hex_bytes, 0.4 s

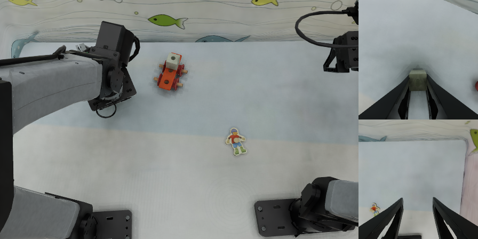R 353 428 314, -1 96 29, 100 0 4, 58. L -152 551 309, -19 90 38, 90 0 44, 29. Camera 574, 3 92 40, 100 -3 0

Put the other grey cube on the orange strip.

80080080080080080067B84E82C7247B482A82CD16
